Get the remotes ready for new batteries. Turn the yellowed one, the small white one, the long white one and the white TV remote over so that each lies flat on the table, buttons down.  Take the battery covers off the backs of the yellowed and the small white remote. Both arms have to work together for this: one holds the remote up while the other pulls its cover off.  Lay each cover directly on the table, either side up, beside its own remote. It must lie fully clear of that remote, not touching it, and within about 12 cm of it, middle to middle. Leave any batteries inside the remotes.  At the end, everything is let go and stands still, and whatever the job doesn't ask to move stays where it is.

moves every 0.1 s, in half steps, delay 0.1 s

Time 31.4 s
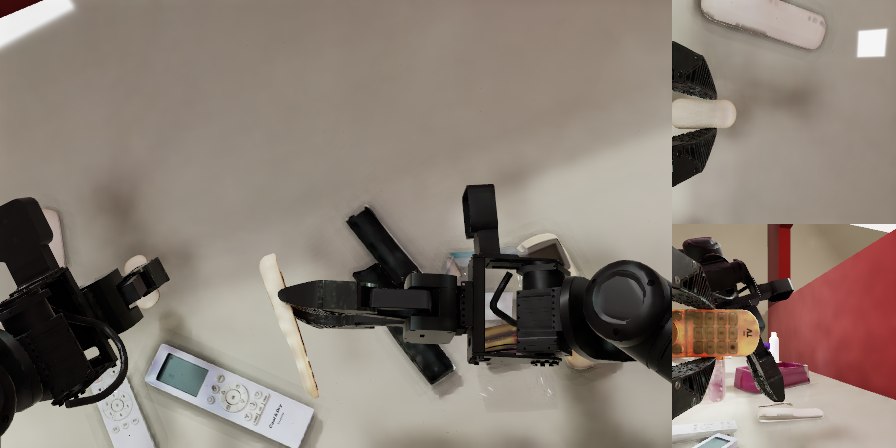C575 R484747298400500505500600500044e604702252 L443779313506590542590477536028e430703209

L476526524487498534500
L484530521492498523500
L492534512496500514500
L493532506496500509500
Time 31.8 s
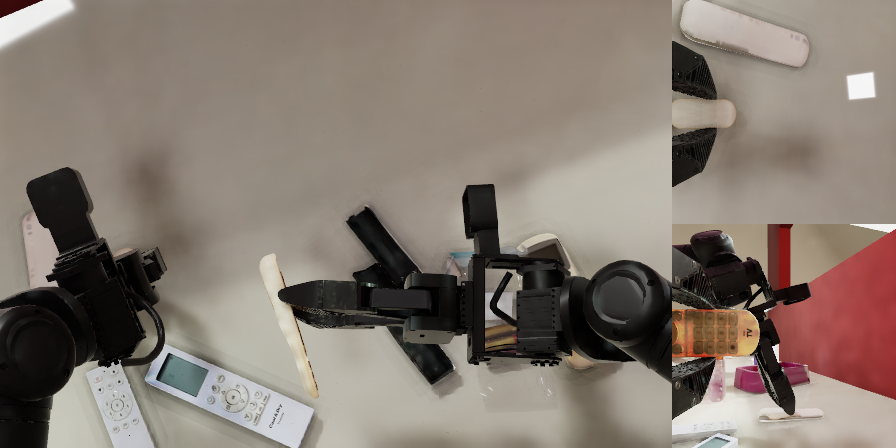C575 R484747298400500505500600500044e604702252 L439786316488593536593497537028e435703217

L495522506
L495516506
L494516504
L499516502
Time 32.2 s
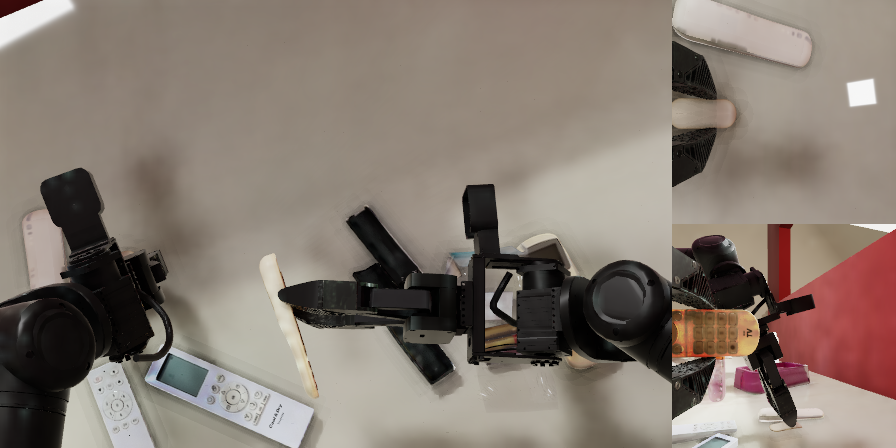C575 R484747298400500505500600500044e604702252 L439790316486593535593500537028e436703219

L499514502
L497512503
L497514503
L498508504e490492507
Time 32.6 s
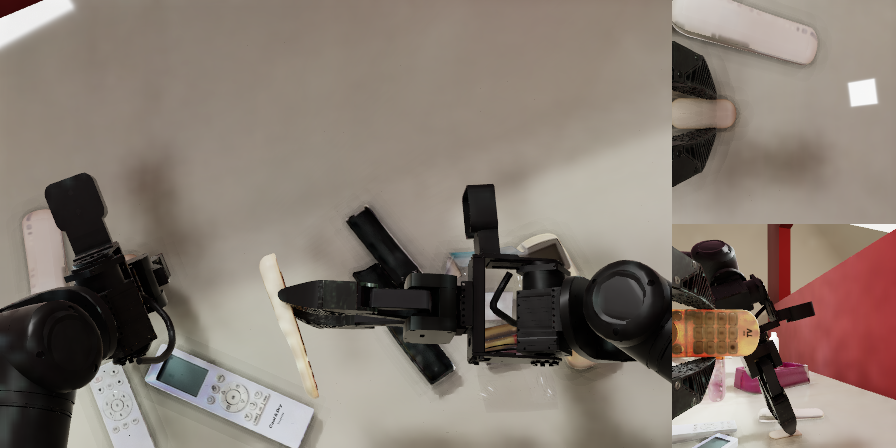C575 R484747298400500505500600500044e604702252 L439793316486593535593500537028e436703220

Le489492504
L488500501
L490500502
L491500500
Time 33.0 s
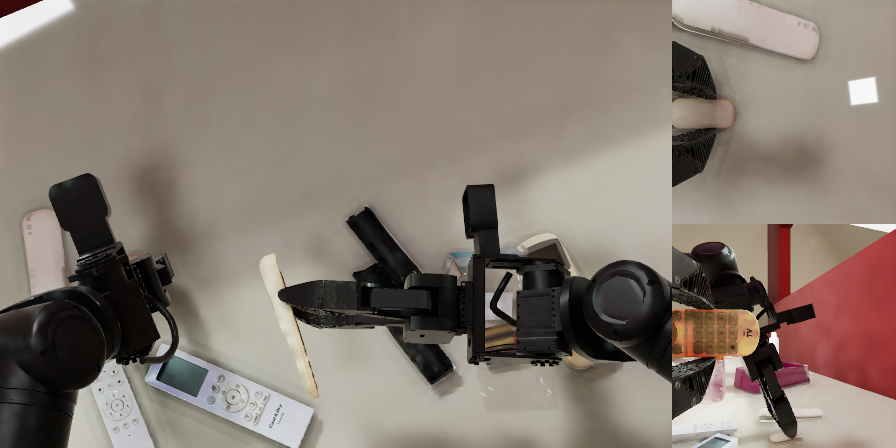C575 R484747298400500505500600500044e604702252 L439794316487593535593499537028e435702220

L496500500
hold
hold
L497500501499498502540
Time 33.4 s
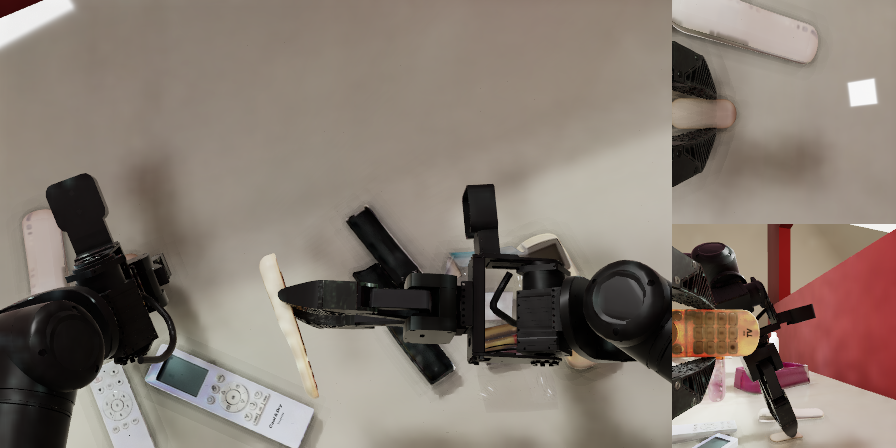C575 R484747298400500505500600500044e604702252 L439794317487593535593499538028e435702220

L498500499499500502540
L503498503500500500532
L503498503500500500514
hold
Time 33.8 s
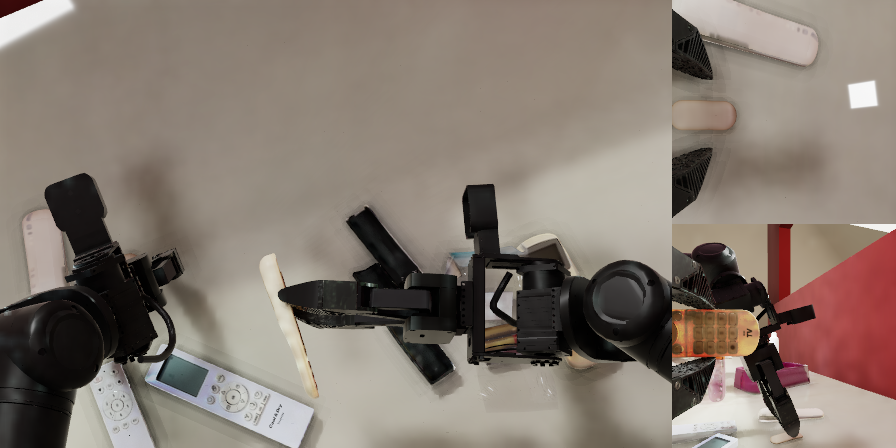C575 R484747298400500505500600500044e604702252 L439794317486593535593500538067e435702220

hold
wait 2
L503456497501500498500
L504410495502500495500
L512414492513500482500
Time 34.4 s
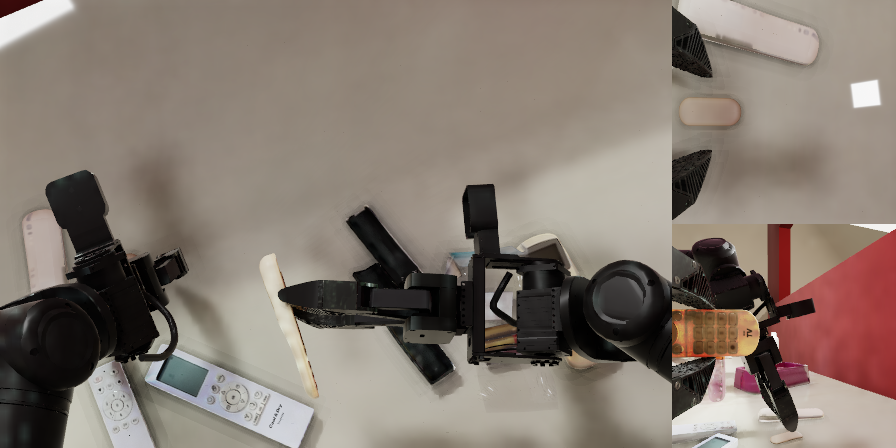C575 R484747298400500505500600500044e604702252 L440785316488593534593498538067e433702217

L522442479515500472500
L528468462512500468500
L531472466515500467500
L527476464515498467500
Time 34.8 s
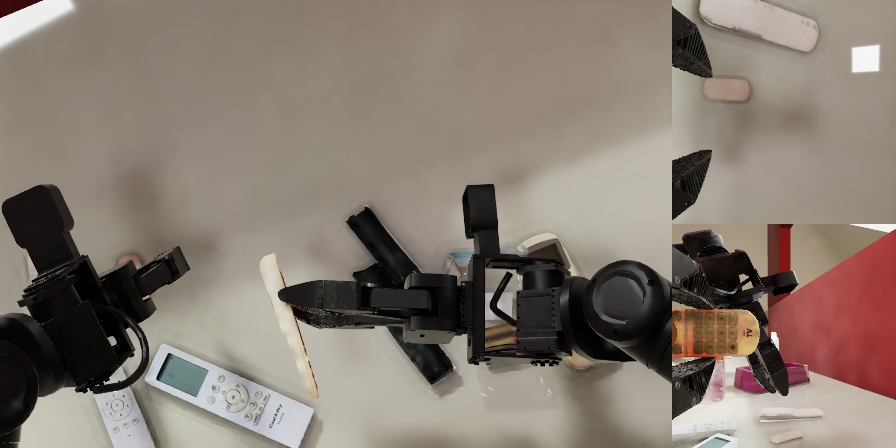C575 R484747298400500505500600500044e604702252 L447775311510589544589472536067e429703206

L527478464513498466500
L529476465513498466500
L529476465515500467500
L529476465515500467500
